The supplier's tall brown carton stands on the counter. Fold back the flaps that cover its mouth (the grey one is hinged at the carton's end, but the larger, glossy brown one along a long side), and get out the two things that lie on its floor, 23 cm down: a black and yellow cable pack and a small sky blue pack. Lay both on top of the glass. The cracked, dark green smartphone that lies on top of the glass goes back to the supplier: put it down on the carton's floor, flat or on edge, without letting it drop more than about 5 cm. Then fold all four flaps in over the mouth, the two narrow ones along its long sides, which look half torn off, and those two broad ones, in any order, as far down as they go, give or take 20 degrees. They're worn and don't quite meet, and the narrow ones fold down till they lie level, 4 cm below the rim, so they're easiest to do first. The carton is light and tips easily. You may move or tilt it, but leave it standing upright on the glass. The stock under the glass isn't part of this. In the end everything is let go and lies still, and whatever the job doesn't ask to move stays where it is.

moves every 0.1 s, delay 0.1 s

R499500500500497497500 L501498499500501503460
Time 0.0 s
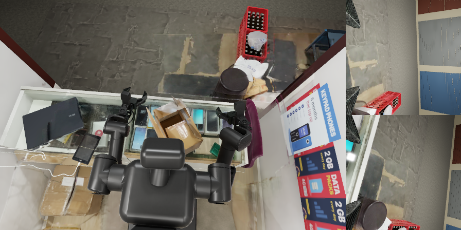C567 R584775382486556582598498519095e563772267 L450784418525530592597499475095e422775275

R499499500499495495500 L501496497499502505460
R498499499498491491500 L503491496499504509460e473493508
R497498500498488487500 L504487496499506512460e466491512
R497499499498486486500e539487493 L505486494499508514460
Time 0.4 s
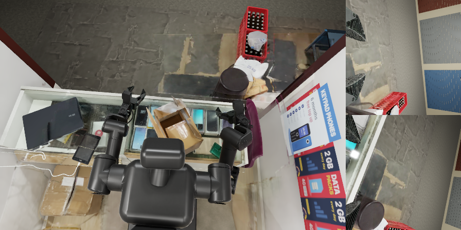C567 R583774382483558580595489528095e568771266 L450783416525534591595507471054e416774277

R496499499497485486500e539485493 L507484493499508513460
R499498498498485486500 L507484493499508513464
R496497499499484487500 L508484493500508513478
R496498498499485488500 L508484493500509514491
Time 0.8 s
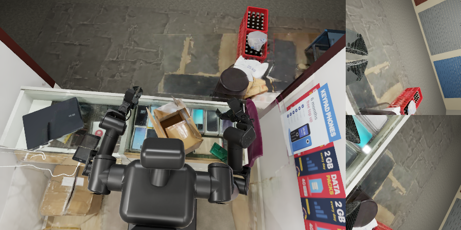C567 R581773382478564574583473549095e581766264 L452779413527541587589524461004e406769283

R496497497499485488500 L509485492499510513500
R495497497499484488500 L509483492500509513500
R495497498500483488500 L509483492500509513500
R495497498500483489500 L511484491500511512500
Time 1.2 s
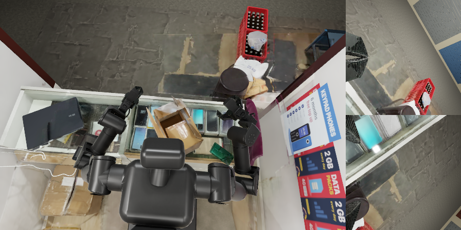C567 R578771382472568567564461566095e590761263 L455774409530548582577539449000e397763290

R496496497500484490500 L509483491501511512500
R495495498501484490500 L509484490501510512500
R495494498502483490500 L511484490501510512500
R494494498502483490500 L512484490500511512500
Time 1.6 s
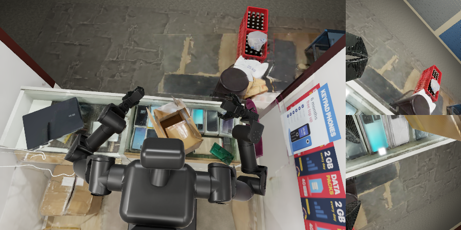C567 R574769380466572560539453579095e597755263 L459769405533554578561551439000e389754298

R495493498502483491500 L512484489500511511500
R493493498503483491500 L512482489501512511500
R494493498503483491500 L512484488501512511500
R492494497503482492500 L512483489502512511500
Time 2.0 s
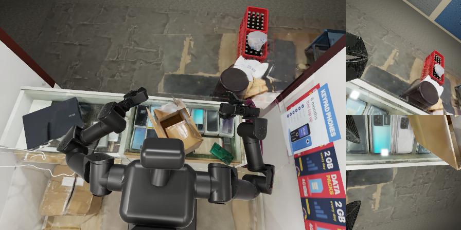C567 R571767379461575553511446584095e602750265 L464763400537560571541558430000e383743306

R493493498504483493500 L513484488502512510500
R492493497504483493500 L514483488502512510500
R492492497504483492500 L514484487501512510500
R492492497504482493500 L515483487502513510500
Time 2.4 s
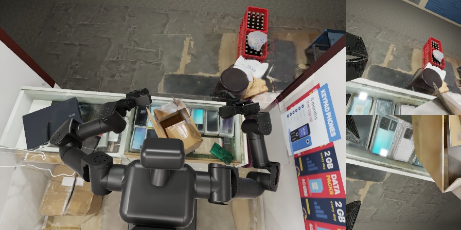C567 R566764377456577546483442580095e606745268 L469758394539564565520564425000e380732311

R491491497504482493500 L515483487502513510500
R491491497505483493500 L515484485502512510500
R489491496506483494500 L515483485502512509500
R489492495505482494500 L517484484502513509500
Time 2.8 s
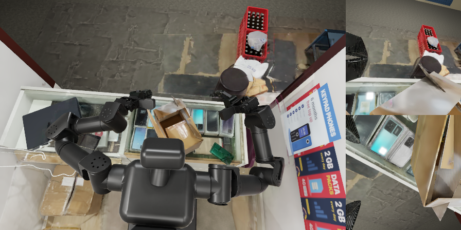C567 R562762375452579539458441568095e609740273 L474753388541569559497566425000e379722317

R489491495505482494500 L516484485502513509500
R488489496506483494500 L518485483502513509500
R488490495506483494500 L518485483502513509500
R487490494506482494500e503485516 L519486482501513508500
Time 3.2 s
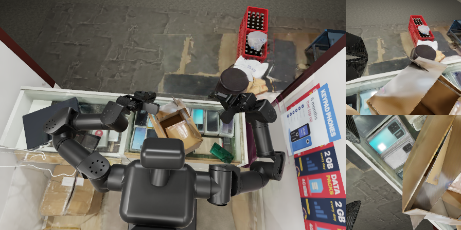C567 R556759372450581532437441550095e609737279 L481748380542574552475565428000e380714321

R486490494506482494500e503483516 L519486483501513508500
R487490492506483493500 L519487482501513508500
R486491491506483493500 L518488482501512508500
R485491491506483494500 L517489483501511508500
